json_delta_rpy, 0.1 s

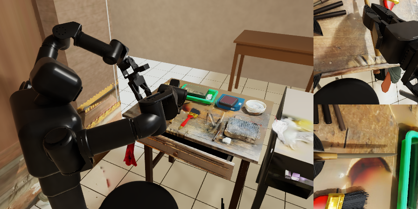R 650 14 38, 55 38 -75, 57 -82 1, 12. L 511 107 112, 19 -54 -82, -94 -34 0, 50. Camera -58 -822 765, 48 70 -53, 82 -57 0

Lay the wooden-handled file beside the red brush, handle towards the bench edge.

{"right": {"position": {"x": 2.2, "y": -0.7, "z": -3.6}, "rotation": {"roll": 0.1, "pitch": 0.4, "yaw": -3.6}, "grip": 0.00}, "left": {"grip": 0.54}}
